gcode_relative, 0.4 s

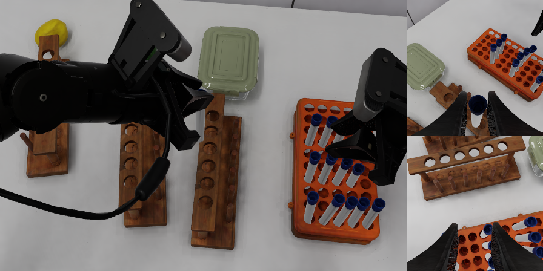R 317 -169 208, 13 59 -79, 97 -23 -1, 24. L 326 12 271, 47 -61 -64, -78 -62 1, 15. Camera 11 -25 739, 49 5 -87, 9 -100 0

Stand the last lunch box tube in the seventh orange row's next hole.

T1 G91 G1 X-38.0 Y34.7 Z21.6 A0.6 B0.0 C3.9 S25.3
T2 G91 G1 X-39.5 Y-1.2 Z10.4 A1.0 B0.9 C-11.6 S0.0
